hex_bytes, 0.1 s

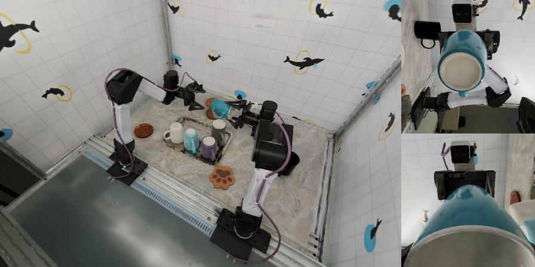R 129 555 648, -85 2 53, -2 100 -8, 80. L 9 549 718, 87 0 -49, 3 -100 4, 94. Camera 783, 0 74 67, 100 0 0

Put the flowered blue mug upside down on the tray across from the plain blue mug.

8008008008008008005037FA7FC7FA80280D802042
